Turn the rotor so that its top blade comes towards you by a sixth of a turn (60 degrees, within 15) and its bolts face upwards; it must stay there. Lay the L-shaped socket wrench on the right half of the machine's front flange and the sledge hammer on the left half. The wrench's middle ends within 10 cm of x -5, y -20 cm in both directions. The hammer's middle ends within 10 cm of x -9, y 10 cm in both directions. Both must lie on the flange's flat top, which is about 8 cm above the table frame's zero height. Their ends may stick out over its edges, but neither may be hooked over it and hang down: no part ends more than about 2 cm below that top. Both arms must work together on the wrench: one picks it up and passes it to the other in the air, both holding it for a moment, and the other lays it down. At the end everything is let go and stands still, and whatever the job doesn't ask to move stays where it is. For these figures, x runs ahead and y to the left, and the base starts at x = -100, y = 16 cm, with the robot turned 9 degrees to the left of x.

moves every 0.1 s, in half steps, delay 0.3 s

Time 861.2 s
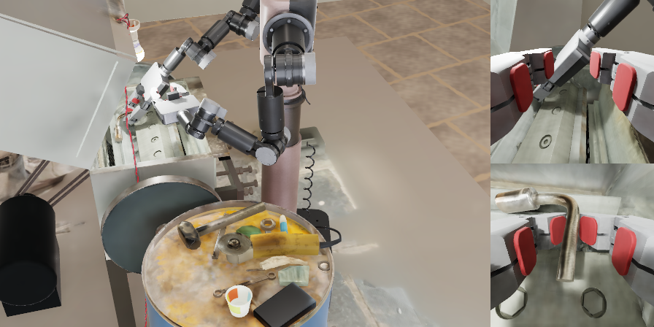C537 R374841773436577492476490596014e484757823 L419792748463517591593500537057e515785641 E514558

hold
hold
R500494502502500500500
R499488504
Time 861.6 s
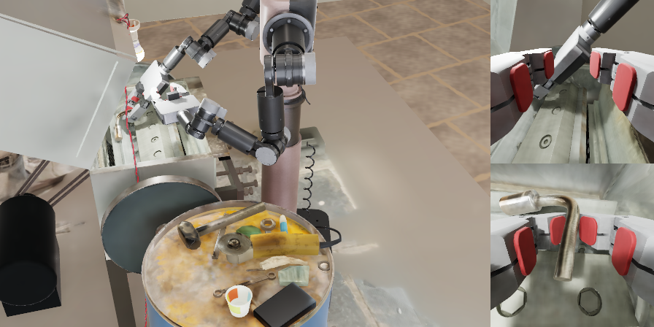C537 R373840774436577493475489596014e483757823 L419792748463517591593500537057e515785641 E514558

R497484504502500498500
R495484503
R495484503502498498500
R497486505
R497484504504500501500
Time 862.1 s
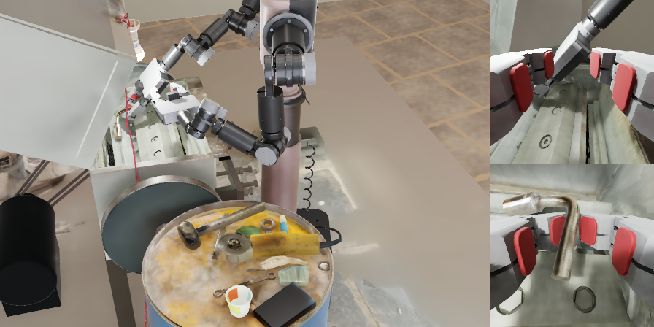C537 R373838775436577494476487596014e483756823 L419792748463517591593500537057e515785641 E514558

R497484504
R496484501502500498500
R495486503
R495484503502500500500
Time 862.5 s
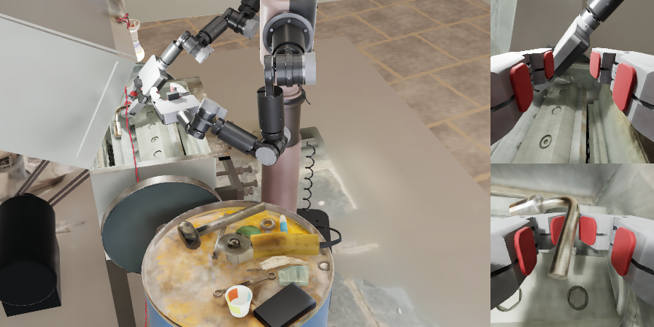C537 R372835776437577496475485596014e482754822 L419792748463517591593500537057e515785641 E514558

R497486505504500499500
R499492504
R498496498
R500498498
